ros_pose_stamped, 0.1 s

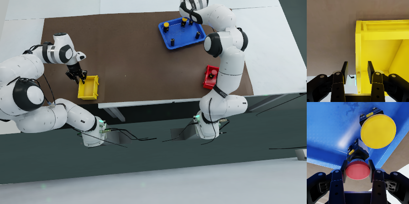R 780 -390 69, 15 -22 -96, 82 57 0, 40. L 275 465 65, -44 2 -90, -6 -100 1, 40. Camera -243 -16 1138, 30 -2 -95, -6 -100 0
right_pose: {position: {x: 0.7796, y: -0.3895, z: 0.0689}, orientation: {x: 0.457, y: 0.879, z: -0.063, w: 0.118}}
right_gripper: {position: 0.0404}
left_pose: {position: {x: 0.2745, y: 0.4648, z: 0.0652}, orientation: {x: -0.974, y: 0.030, z: 0.225, w: 0.002}}
left_gripper: {position: 0.0395}

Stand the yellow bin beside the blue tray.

right_pose: {position: {x: 0.7837, y: -0.3919, z: 0.0701}, orientation: {x: 0.459, y: 0.876, z: -0.071, w: 0.131}}
right_gripper: {position: 0.0009}
left_pose: {position: {x: 0.2717, y: 0.4658, z: 0.0613}, orientation: {x: -0.975, y: 0.016, z: 0.221, w: 0.004}}
left_gripper: {position: 0.0401}
